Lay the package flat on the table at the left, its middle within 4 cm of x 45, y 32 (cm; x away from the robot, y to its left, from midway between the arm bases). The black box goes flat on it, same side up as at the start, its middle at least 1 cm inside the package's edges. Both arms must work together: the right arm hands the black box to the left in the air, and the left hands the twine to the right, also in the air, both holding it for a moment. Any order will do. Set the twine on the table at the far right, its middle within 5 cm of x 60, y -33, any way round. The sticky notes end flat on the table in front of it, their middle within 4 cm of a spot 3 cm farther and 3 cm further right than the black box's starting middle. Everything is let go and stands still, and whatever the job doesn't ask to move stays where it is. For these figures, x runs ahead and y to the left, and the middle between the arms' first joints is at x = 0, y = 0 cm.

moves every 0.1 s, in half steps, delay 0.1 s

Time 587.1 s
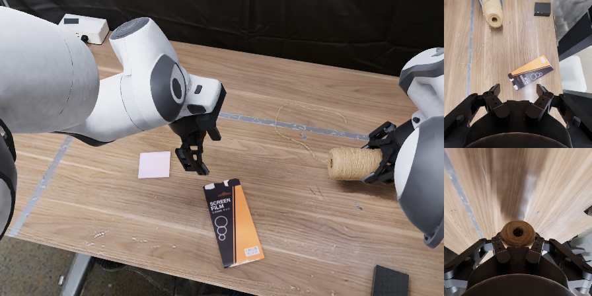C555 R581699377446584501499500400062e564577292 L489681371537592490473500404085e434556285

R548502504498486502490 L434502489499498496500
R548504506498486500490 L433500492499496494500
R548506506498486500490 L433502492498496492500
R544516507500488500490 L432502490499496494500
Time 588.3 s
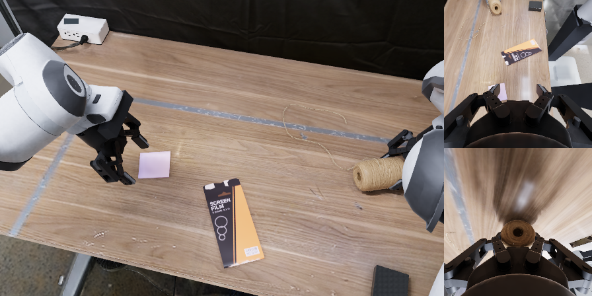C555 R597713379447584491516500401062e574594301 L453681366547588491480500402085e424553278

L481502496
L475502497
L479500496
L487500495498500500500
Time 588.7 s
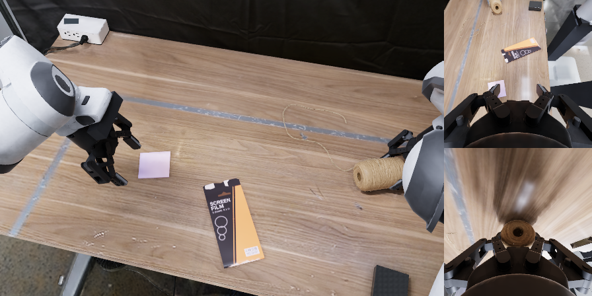C555 R598713379446584492515500401062e574595301 L450681366548587491481500402085e423553278

L485500495
L481502496500498498500
L483500497
L491500498
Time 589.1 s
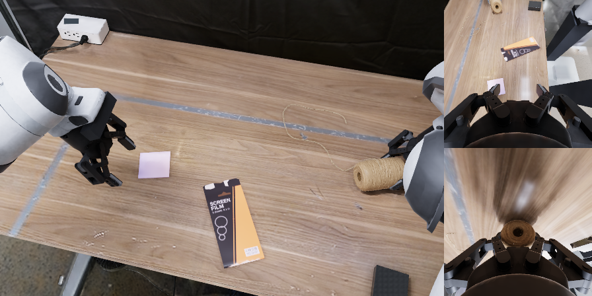C555 R598713379446584491515500401062e574595301 L447681365549586491482500402085e423553278

hold
hold
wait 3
R498500500500500500523
R498500500500500500523
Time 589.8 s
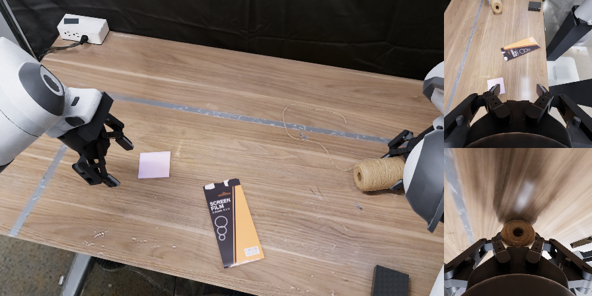C555 R598713379446584491515500401062e574595301 L447681365549586491481500402085e422553278

R500500498500500500523
R502500498500500500517
R515478501500500500508
R528456504
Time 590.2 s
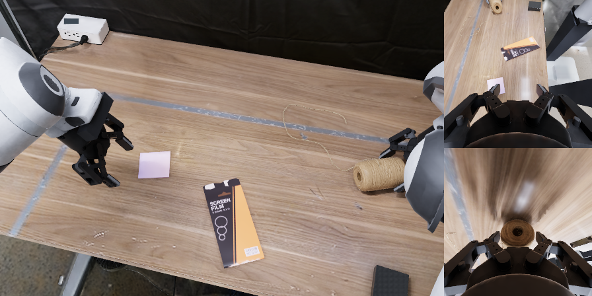C555 R598712379446584491515500401085e575594300 L447681365549587491481500402085e422553278

R548422504500496500500
R557410500
R531440473502482500500
R499476447502470498500
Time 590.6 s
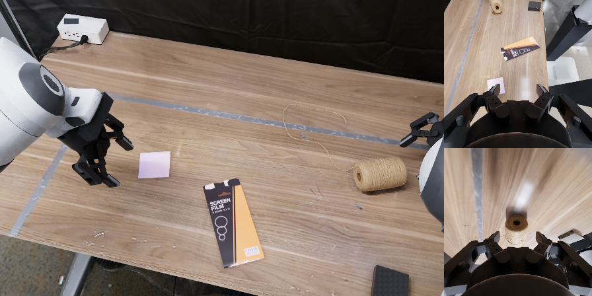C555 R608695378447584489521501402085e576590297 L447681365549587491482500402085e422553278

R474510434501466496500
R473512440503468495500
R479508439505468495500
R480508435505468495500
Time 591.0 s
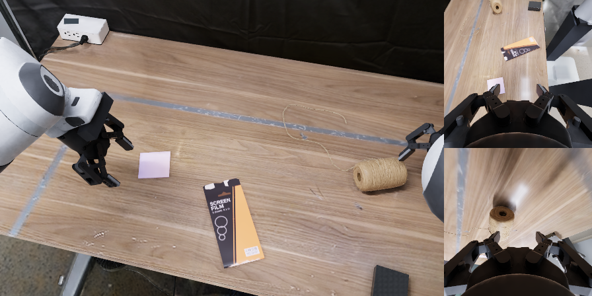C555 R603697365453585478545501411085e573583294 L447681365549587491482500402085e422553278

R477510437503468495500
R475510438504468497500
R479510439504468497500
R479510437505468495500
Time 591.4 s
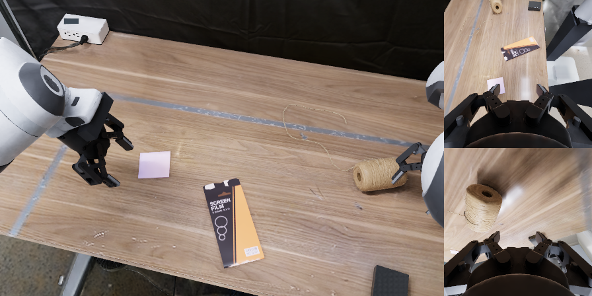C555 R599698352461587469565502424085e568575288 L447681365549587491482500402085e422553278

R477510437503468495500
R475510440503468495500
R479510439504468497500
R481510439505468497500
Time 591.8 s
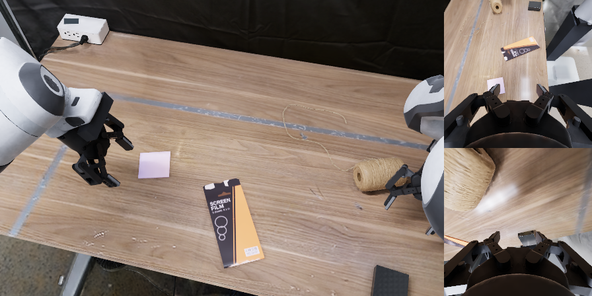C555 R594700339472588463581502442085e564569282 L447681365549587491482500402085e422553278

R479508441505472497500
R482508453503476495500
R486506464504480497500
R494504481502490498500
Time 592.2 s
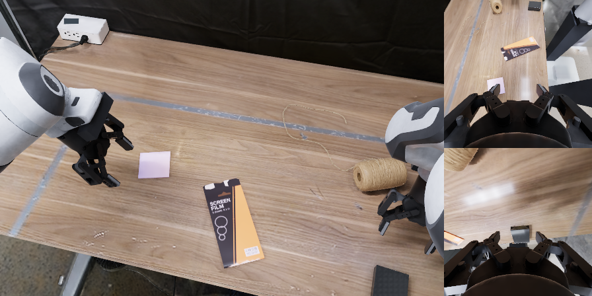C555 R590701329481590460591501458085e561564276 L447681365549587491482500402085e422553278

R496504482502492500500
R496502482502490500500
R492504481502490498500
R492502483502492498500
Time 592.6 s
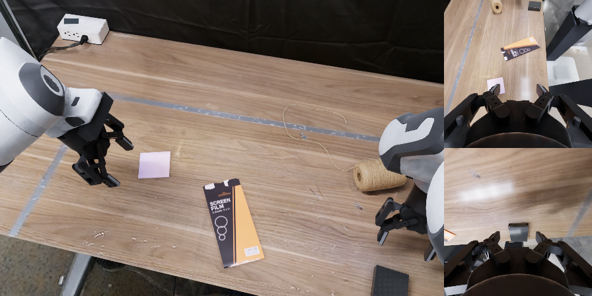C555 R589702325484590460593501463085e559562274 L447681365549587491482500402085e422553278

R495502487502494500500
R498504488502494500500
R497504486502492500500
R496502489502494498500
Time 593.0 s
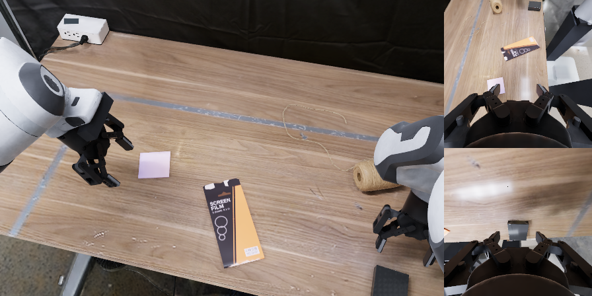C555 R588702322486590460595500468085e559561272 L447681365549587491482500402085e422553278

R497500495
hold
hold
hold
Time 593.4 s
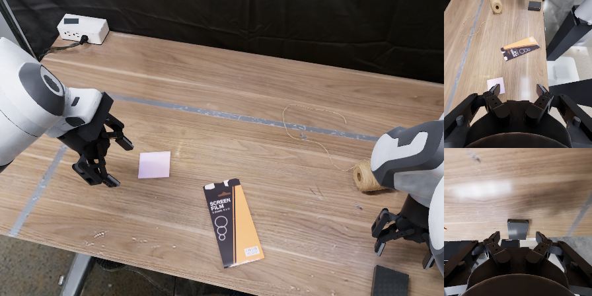C555 R588702322487591460595500469085e558560271 L447681365549587491482500402085e422553278

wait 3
R496514493
R492526483500502500500
R491540475
R491540477
R492534483500502502500
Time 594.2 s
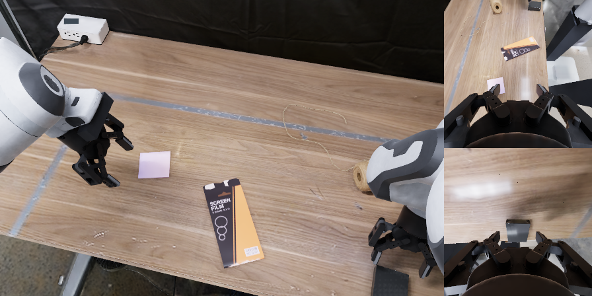C555 R586709318487591460595499469085e559561273 L447681365549587491482500402085e422553278

R494518491
R496514493
R496514493
R494518491
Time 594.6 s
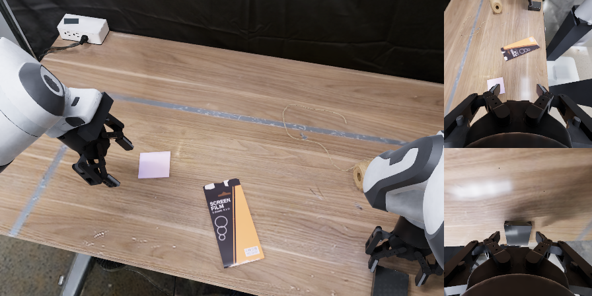C555 R586712316487591460595500468085e559563275 L447681365549587491482500402085e422553278

R494518493
R495512497
R497512495
R497514495
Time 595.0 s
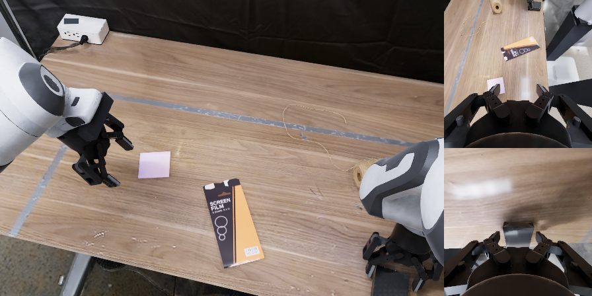C555 R585715314487591460595500468085e560564277 L447681365549587491482500402085e422553278

R497512495
R498506498
hold
hold
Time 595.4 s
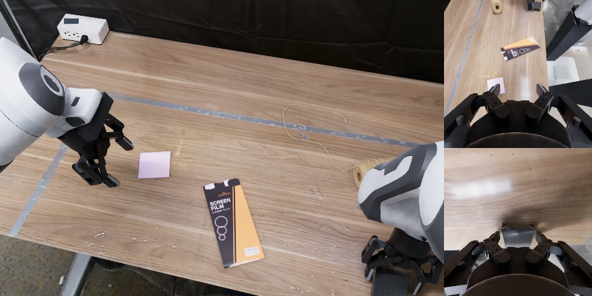C555 R585717314487591460595500468085e560564277 L447681365549587491482500402085e422553278

hold
R498498500500500500460
R498498500500500500460
R498498500500500500460
R500498498500500500460
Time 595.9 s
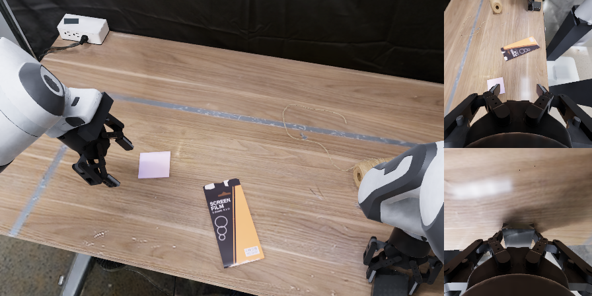C555 R585717314486591460595500468065e560564277 L447681365549587491482500402085e422553278

R498476498500510500460
R496452501500520500460
R481418508500530502460
R464408512500534500490
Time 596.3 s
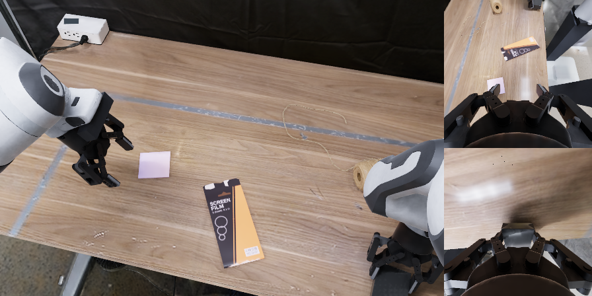C555 R584708315481591462589500455065e558560271 L447681365549587491482500402085e422553278

R446412517500536500490
R439418521500536500490
R464454512500522502490
R490486502
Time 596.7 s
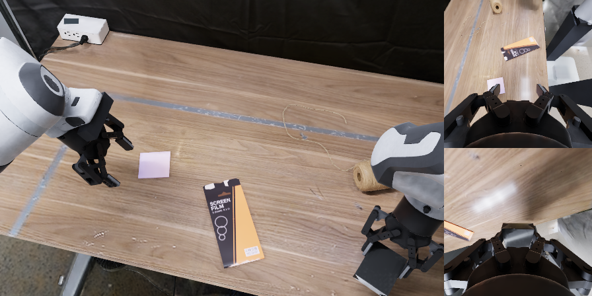C555 R573692319473591468577501436065e555555259 L447681365549587491482500402085e422553278

R505510495
R502506500
hold
hold
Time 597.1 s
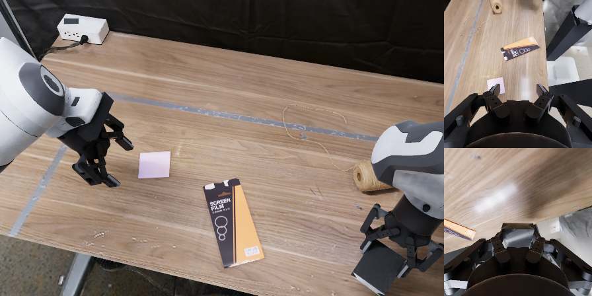C555 R574693318473591468577501436065e555554258 L447681365549587491482500402085e422553278

hold
hold
R497502505e499502504
R486502519500504498490e498502509
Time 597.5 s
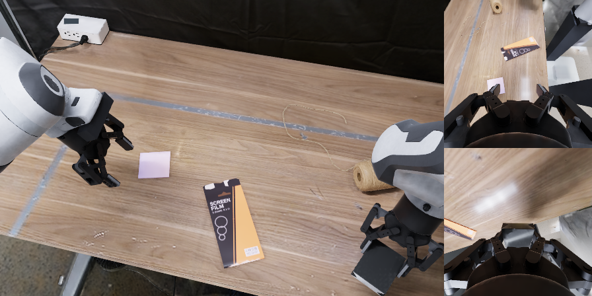C555 R574693318473591468577501436065e554555259 L447681365549587491482500402085e422553278

R468504542503512493490e493504516
R448506564505518493490e488506521
R428508576507522492490e483508526
R416508585507526492490e480510531
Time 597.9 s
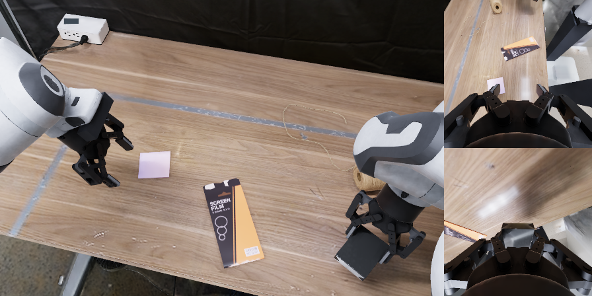C555 R564694329473593474569499427065e552555262 L447681365549587491482500402085e422553278

R401506592509530492490e474510532
R380504593507534494490e470512533
R366504592507536496490e464514534
R356504585506538499490e460514533
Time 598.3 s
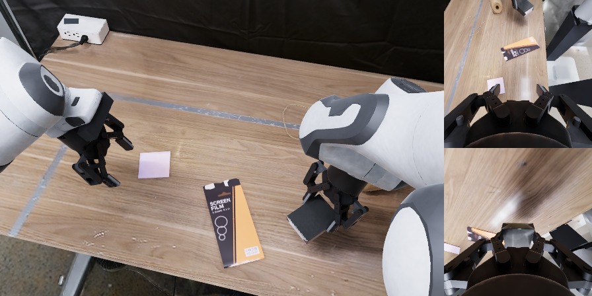C555 R540694348472595485549501413065e545557267 L447681365549587491482500402085e422553278

R346502575506540501490e455516530
R341500562505542505490e454516524
R338500548503542505490e451516520
R342500535500540508490e451516519
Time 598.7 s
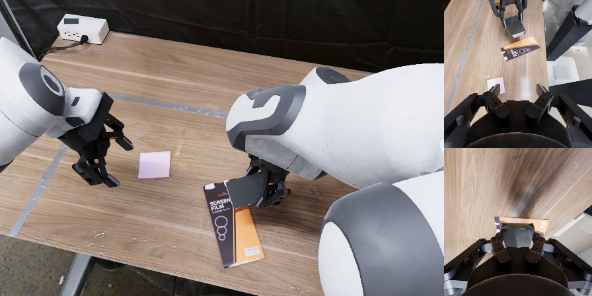C555 R507694361467594497520504402065e536560272 L447681365549587491482500402085e422553278

R348500524500538508490e450516515
R360498513498536509490e453514510
R378498501498532509490e458514505
R393498498496528509490e464512503
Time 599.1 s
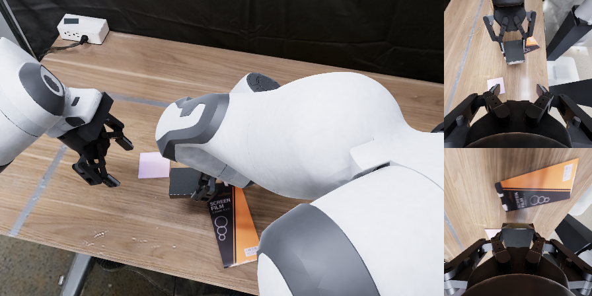C555 R476694363462592504494502400065e527563274 L447681365549587491482500402085e422553278

R416500497497522507490e470510502
R440502496497516505490e478508503
R465500499498510502490e488504501
R490500500e496502501
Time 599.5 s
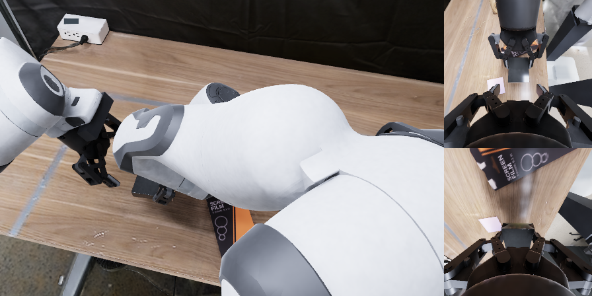C555 R462694362459591507482500402065e522565274 L447681365549587491482500402085e422553278

hold
hold
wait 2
L514518497
L525534493
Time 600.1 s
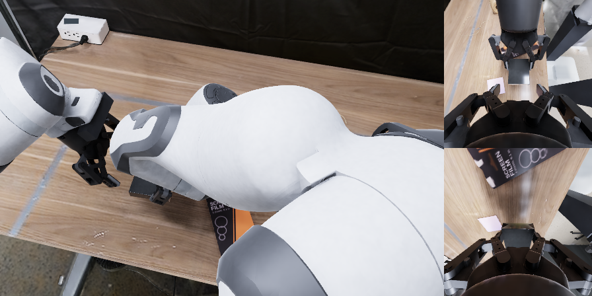C555 R463694362459591508481500402065e521565274 L447682365549586491482500402085e423553279

L531540491
L518522496
L510510500
L510512498
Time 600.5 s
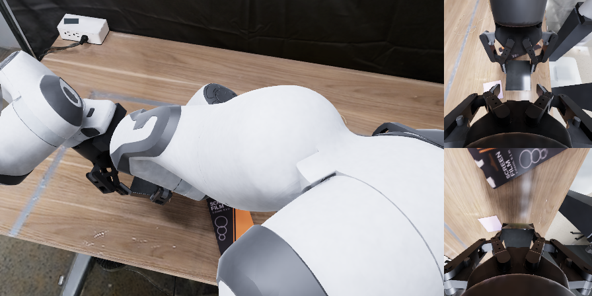C555 R463694362459591508481500402065e521565275 L452687364549587491482500402085e425554282

L513518495
L511518496
L510512498
L507510496
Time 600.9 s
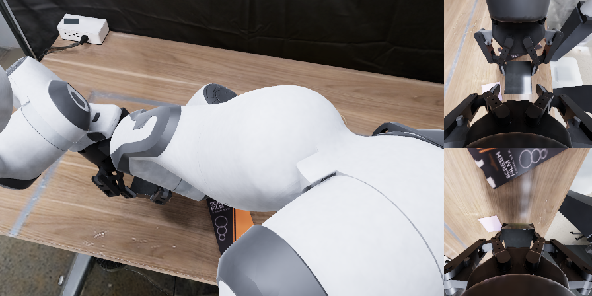C555 R463694362459591508481500402065e521565275 L454691364549587491482500402085e426555284

L509512496
L509512496
L506508499
hold
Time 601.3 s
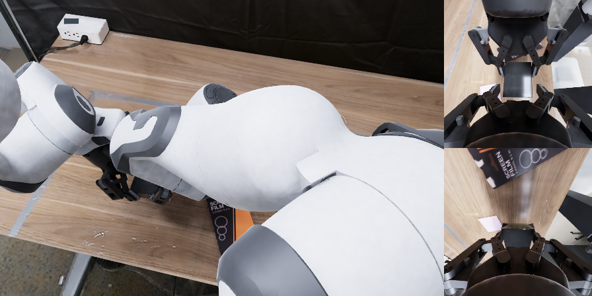C555 R463694362459591508481500402065e521565275 L455693363549587491482500402085e426555285

hold
hold
L500498500500502500460
L500498500500502500460
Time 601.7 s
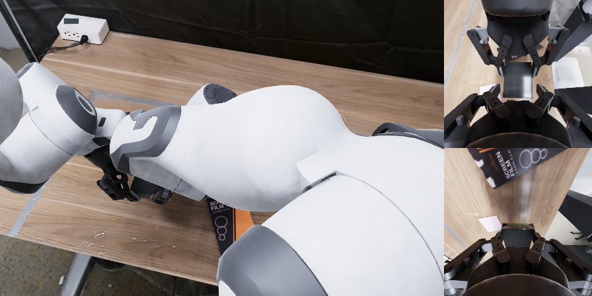C555 R463694362459591508481500402065e521565275 L455693363549587491481500402082e426555285

L500498498500502500460
L500498498500500500460
L500498498500500500460
L500498498500500500460
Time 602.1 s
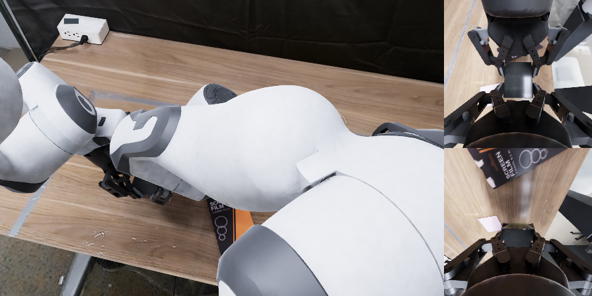C555 R463694362459591508481500402065e521565275 L455693363549587491481500402065e426555285

L500498498500500500460
hold
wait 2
R500500502500500500521
R500500502500500500521
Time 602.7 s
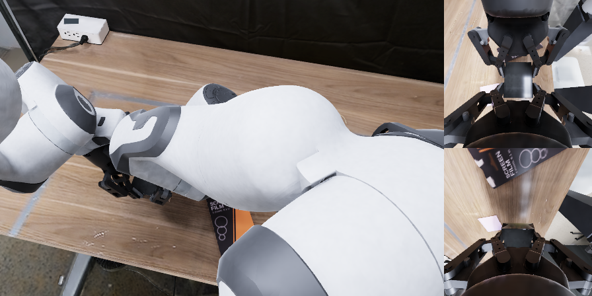C555 R463694362459591508481500402065e521565274 L455693363549587491481500402065e426555285

R500500502500500500521
R500498500500500500514
R497500496500500500505 L481500508
L466500511
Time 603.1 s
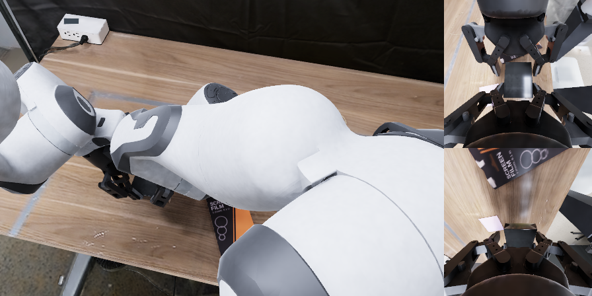C555 R463693362459591508481500402085e522565275 L455692363549587491481500402065e426555285

R500498498 L444502514
L435502514
L432504516
L432502516
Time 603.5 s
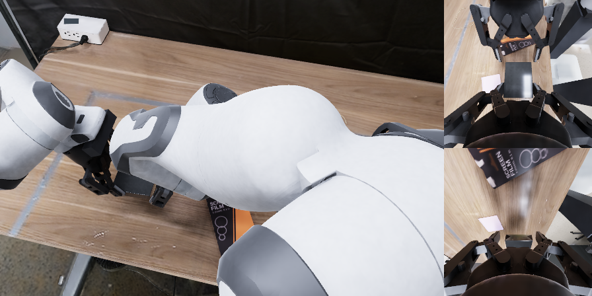C555 R463693362459591508481500402085e521565275 L442692365549587491481500402065e423556287

R498504511499498496500 L434504518
R494510522500494492500 L434506516
R487518537499492486500 L434508518
R485524544498492482500 L434508516
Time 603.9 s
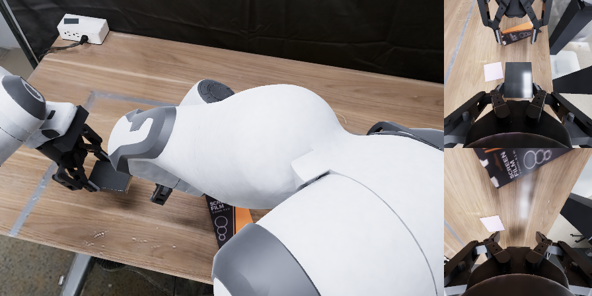C555 R462695366463593507484501401085e519567277 L428693368549587491481500402065e420557290

R485524546496492480500 L434506518
R487522546496490480500 L434506518
R489520547498490482500 L432508518
R488522548498492482500 L432508518
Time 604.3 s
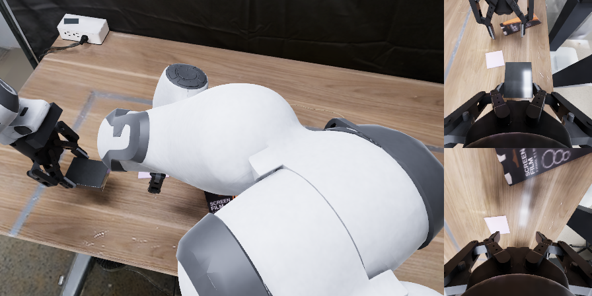C555 R459699375476597503492501400085e512575282 L414695372549587491481500402065e417560295

R487522546498492482500 L434508516
R487522546498490480500 L434506518
R489520545498492482500 L438506517
R489516537497494484500 L448506515
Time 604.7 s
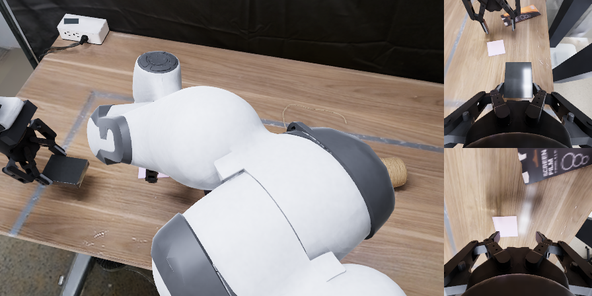C555 R457704383488599501498501400085e506584287 L401696375549587491481500402065e414563300

R492514530498494488500 L461506510
R497506517499496494500 L479504506
R499506515501498494500 L481502506
R499506513501498494500 L481502506
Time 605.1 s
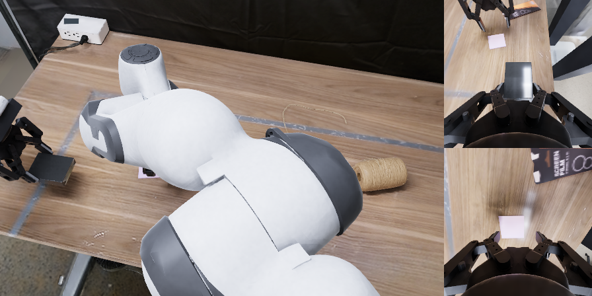C555 R456706387494600500501501400085e503590290 L395696376549587491481500402065e412565303

R495508515499498494500 L477504507
R495508513499498494500 L480504504
R501506512 L485502505
R498504511499498496500 L487502505
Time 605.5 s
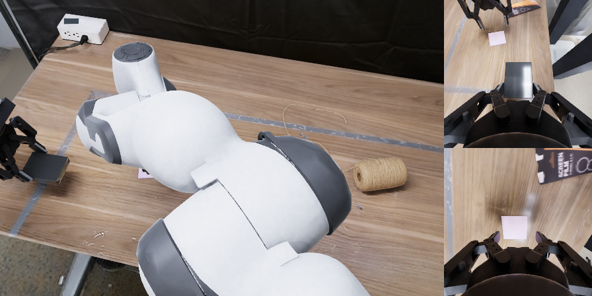C555 R455707390498600500502501400085e502593292 L391697377549587491481500402065e411566305

R498506509499498496500 L485502505
R498506511499498494500 L485504505
R500504508 L491502504
R499502504 L496500503
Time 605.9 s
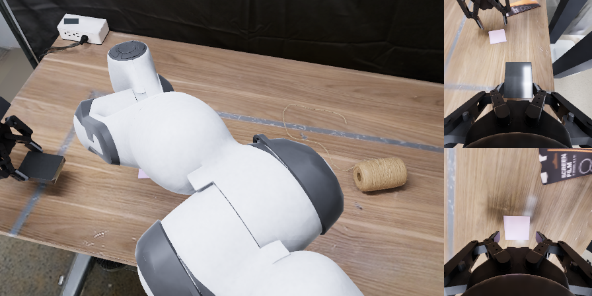C555 R454708391500600500504500400085e501595292 L389697378549587491481500402065e410567306

hold
hold
hold
R500520502
R498536502
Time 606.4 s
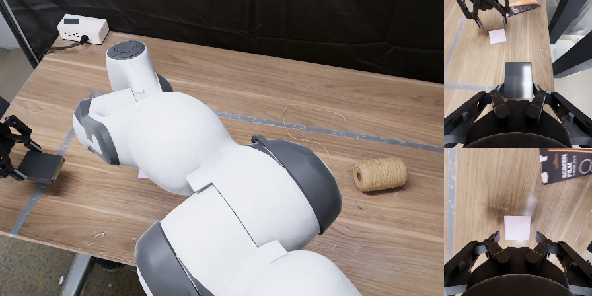C555 R455708391501600500504500400085e500597293 L389697378549587491481500402065e410567306

R497544505
R495524505
R496512503
R498512502
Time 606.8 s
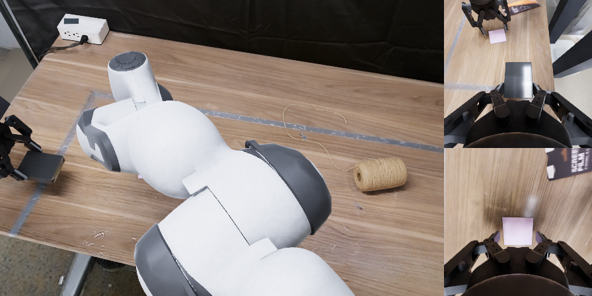C555 R454714392501600500504500400085e499601294 L389697378549587491481500402065e410567306

R500522498
R498520500
R496514503
R496512503
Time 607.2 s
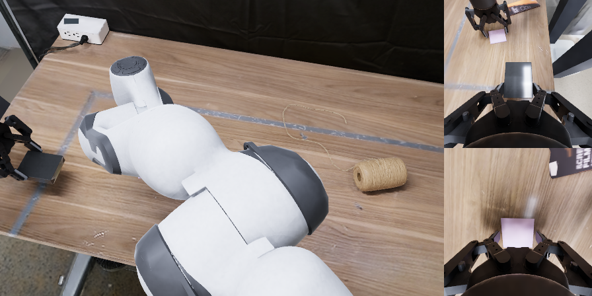C555 R454718392501600500504500400085e499602295 L389697378549587491481500402065e410567306

R498516502
R498514500
R498506502
hold
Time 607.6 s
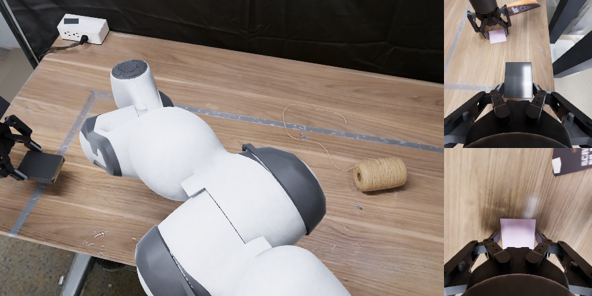C555 R454720392501600500503500400085e499604295 L389697378549587491481500402065e410567306

hold
hold
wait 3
R498500498500498502479
R498500498500498502479
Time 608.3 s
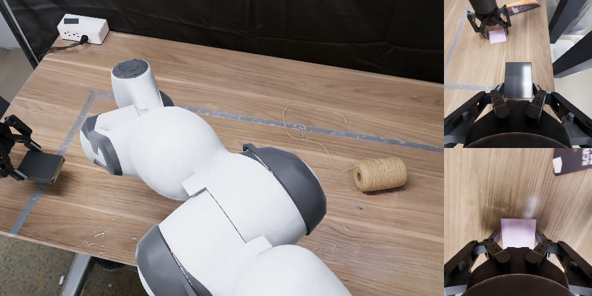C555 R454720392500600500504500400082e499604296 L389697378549587491481500402065e410567306

R500498498500500500482
R501500496500500500490
R500494498500500500490
R502488498500500500490
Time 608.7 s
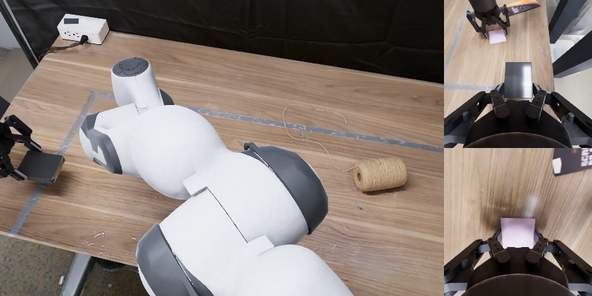C555 R454719392500600500504500400074e500601295 L389697378549587491481500402065e410567306

R518448490
R533410481
R546386474
R543392473
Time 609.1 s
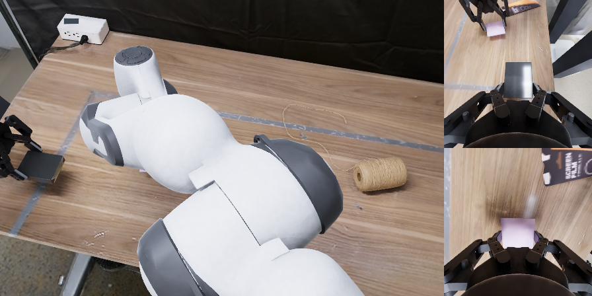C555 R459704390499600500504500400074e502594292 L389697378549587491481500402065e410567306

R527448482
R511486492
R502508498
hold
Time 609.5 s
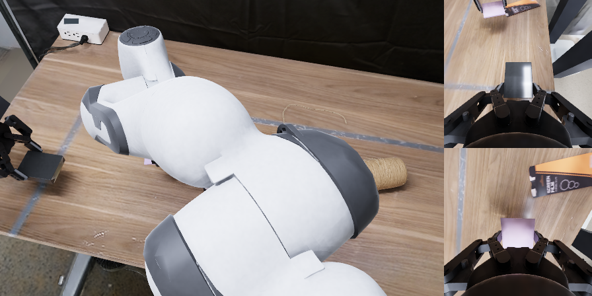C555 R461699387500600499504499400074e505585288 L389697378549587491481500402065e410567306

R502490502
R504492499
R504498497
hold
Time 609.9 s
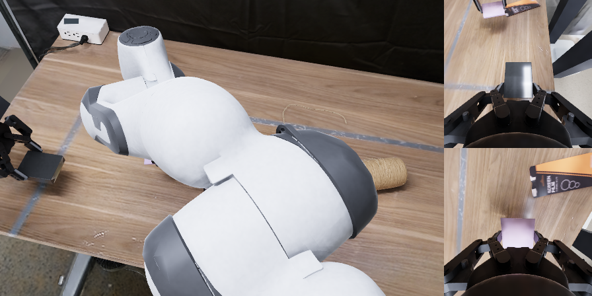C555 R462698388500600499504499400074e505585288 L389697378549587491481500402065e410567306

hold
hold
R511498502e504498499
R539498508e515490503
R579498514500496500490e534480507
